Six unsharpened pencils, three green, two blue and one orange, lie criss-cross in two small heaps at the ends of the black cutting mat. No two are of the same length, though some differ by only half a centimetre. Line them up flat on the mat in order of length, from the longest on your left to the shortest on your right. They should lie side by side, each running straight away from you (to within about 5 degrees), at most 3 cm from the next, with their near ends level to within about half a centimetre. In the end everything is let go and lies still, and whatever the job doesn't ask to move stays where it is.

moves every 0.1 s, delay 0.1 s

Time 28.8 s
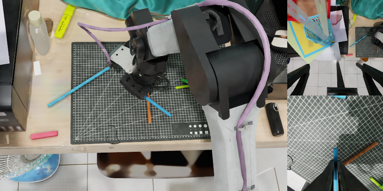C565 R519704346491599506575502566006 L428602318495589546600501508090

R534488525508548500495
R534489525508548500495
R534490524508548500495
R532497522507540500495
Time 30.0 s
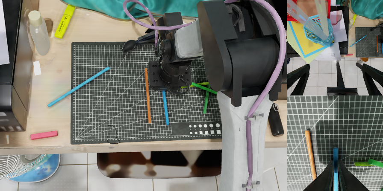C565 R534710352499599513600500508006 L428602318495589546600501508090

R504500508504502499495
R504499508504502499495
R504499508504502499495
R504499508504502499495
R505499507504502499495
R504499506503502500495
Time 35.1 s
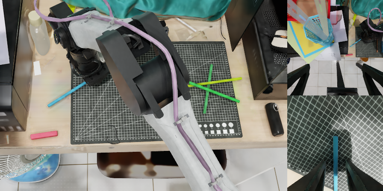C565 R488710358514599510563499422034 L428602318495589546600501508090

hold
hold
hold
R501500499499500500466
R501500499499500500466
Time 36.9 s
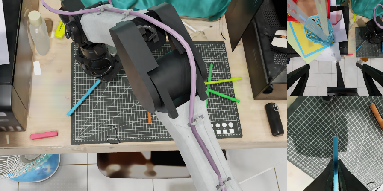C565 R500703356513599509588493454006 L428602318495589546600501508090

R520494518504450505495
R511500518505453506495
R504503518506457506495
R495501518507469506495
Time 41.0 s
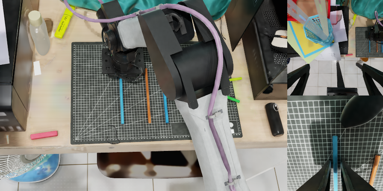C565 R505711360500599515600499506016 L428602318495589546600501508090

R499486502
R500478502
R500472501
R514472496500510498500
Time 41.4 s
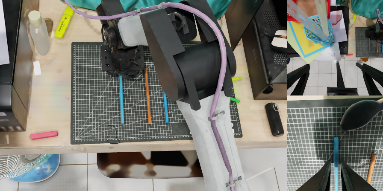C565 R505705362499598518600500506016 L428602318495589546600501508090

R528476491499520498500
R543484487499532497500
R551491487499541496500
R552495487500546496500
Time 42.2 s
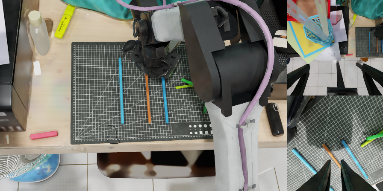C565 R530698357515598514580496440016 L428602318495589546600501508090

R552499487502550496500
R552500485501550496500
R551501483501550495500
R551502482501550495500
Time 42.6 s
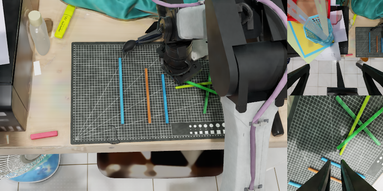C565 R547698355522597507542497409016 L428602318495589546600501508090

R550504481500549495500
R550507480500549495500
R549510480499549495500
R540517483498538496500
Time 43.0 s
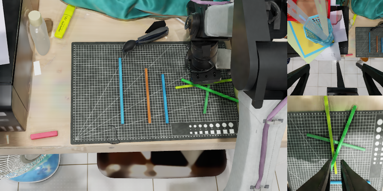C565 R563697352525597499494500400016 L428602318495589546600501508090

R531524485497527496500
R516527485495515497500
R507524487495508498500
R501518492496504498500
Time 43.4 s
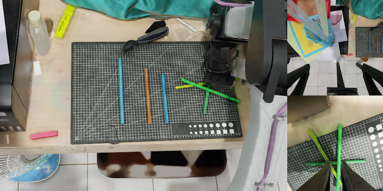C565 R571701350526596493472501404016 L428602318495589546600501508090

R501514494496502498500
R501513493495502498500
R501513492495501499500
R501512492495501499500
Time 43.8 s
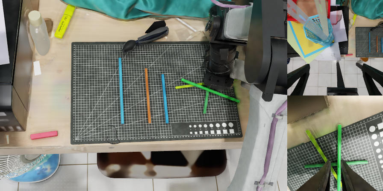C565 R571702351526596494470502404016 L428602318495589546600501508090

R500511492495501499500
R500510492495501498500
R500505494496500499500
R500501496
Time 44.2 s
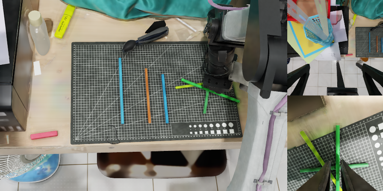C565 R571705349527596490469499405016 L428602318495589546600501508090

R499499498
hold
hold
hold
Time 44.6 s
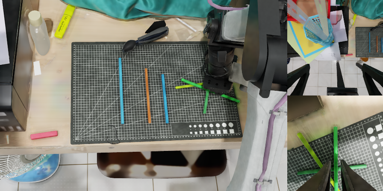C565 R571705349527596489469498405016 L428602318495589546600501508090

hold
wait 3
R506500498501500500517
R511501497501500500517
R514501495501500500509
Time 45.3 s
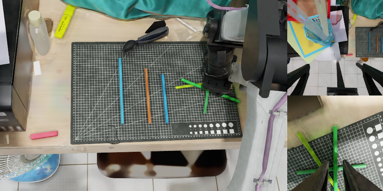C565 R571705348527596489470498405033 L428602318495589546600501508090

R515500495
R515500495
R514498498
R513498498
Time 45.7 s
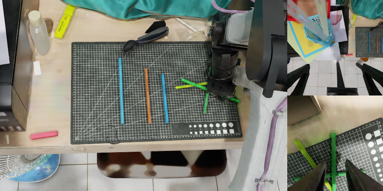C565 R575706346527596488470496405033 L428602318495589546600501508090

R513497499
R512497499
R510496501
R507495502
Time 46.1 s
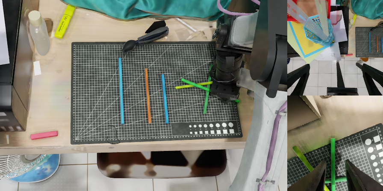C565 R577707346527596488470496405033 L428602318495589546600501508090

R505495502
R505495501
R505495501
R505495502
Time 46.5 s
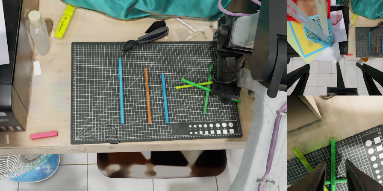C565 R577707345527596488471496405033 L428602318495589546600501508090

R504494505
R502494506
R500496503
hold
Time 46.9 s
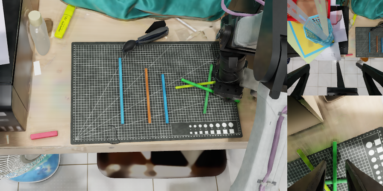C565 R578705346527596490470499405033 L428602318495589546600501508090

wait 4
R499503499
R499504499
R500506499
R500508499
R500510498
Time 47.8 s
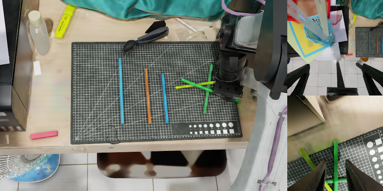C565 R578705347527596491470500405033 L428602318495589546600501508090

R499512498
R499514497
R499515495
R499517494497500500500
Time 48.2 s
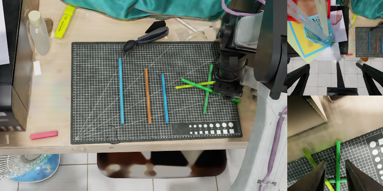C565 R578705348527596493470501405033 L428602318495589546600501508090

R498519493496500500500
R498519492496500500500
R499517493496500501500
R500514495
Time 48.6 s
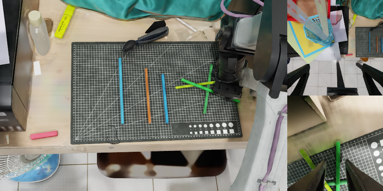C565 R578707347528596492470501405033 L428602318495589546600501508090

R499513495
R498513495
R498513495
R499511496
R499505500
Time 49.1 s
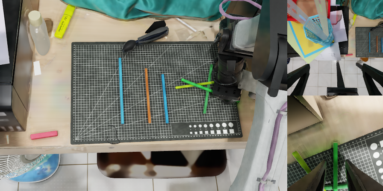C565 R578710345527596489470497405033 L428602318495589546600501508090

R500501503
R500499503
hold
hold
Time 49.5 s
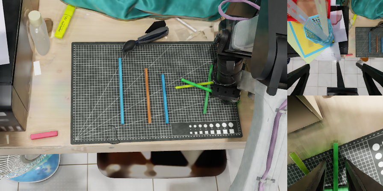C565 R578710346527596490470498404033 L428602318495589546600501508090

hold
R499500499500500500468
R499500499500500500468
R499500499500500500487
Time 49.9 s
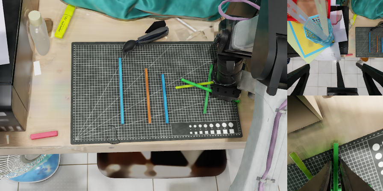C565 R578710346527596490470498404006 L428602318495589546600501508090

R500500498500501500495
R500500498500501500495
R500500499500500500495
R497494499
R494488499
R484477500
R474465501
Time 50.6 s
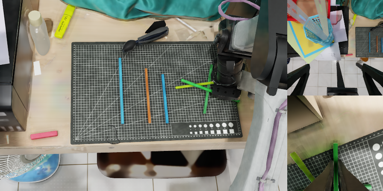C565 R578710346527596489470497405006 L428602318495589546600501508090

R463462507501489499495
R458464511502479499495
R459473510502468498495
R462480509501462498495
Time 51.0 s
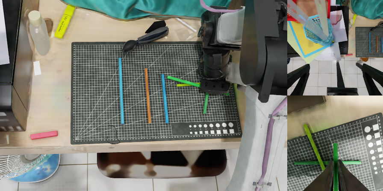C565 R564702347529596494487498401006 L428602318495589546600501508090

R465484513503458497495
R465484520505456497495
R464484524507454497495
R463484527508453497495
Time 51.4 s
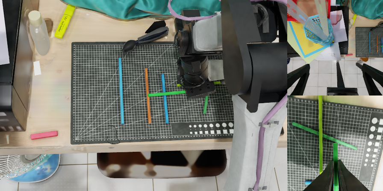C565 R552701347529596505530496405006 L428602318495589546600501508090

R462486527508453497495
R461486528508453498495
R459487528508453498495
R457488528508452499495
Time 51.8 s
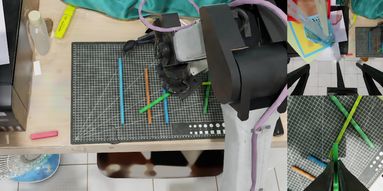C565 R540701350524595520573496432006 L428602318495589546600501508090

R455489528508452500495
R453490528507452501495
R453493527507452501495
R452497525507451501495
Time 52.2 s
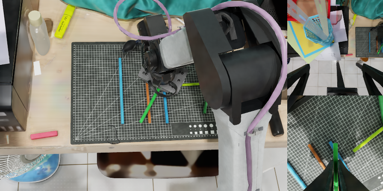C565 R528701354512594531596497471006 L428602318495589546600501508090

R457506522506459501495
R462515519505467501495
R472517516504479502495
R480514515505487502495
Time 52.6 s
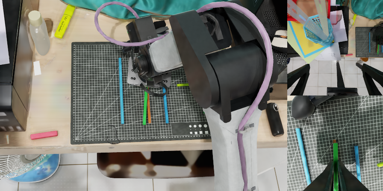C565 R521707355504594533600496499006 L428602318495589546600501508090

R485507515506493503495
R487504516506495503495
R488501515506496504495
R488500514505497504495
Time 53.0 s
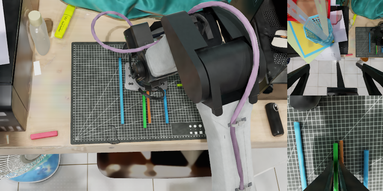C565 R520710356502594534600496503006 L428602318495589546600501508090

R489498513505498504495
R489497512504498503495
R490497511504498503495
R490497511503498503495
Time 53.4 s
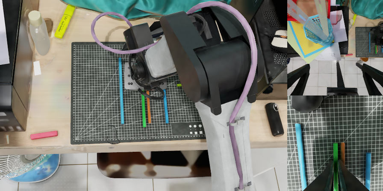C565 R520710356502594535600497503006 L428602318495589546600501508090

R490497510503498503495
R491497509503498502495
R494498506502499502495
R497499503
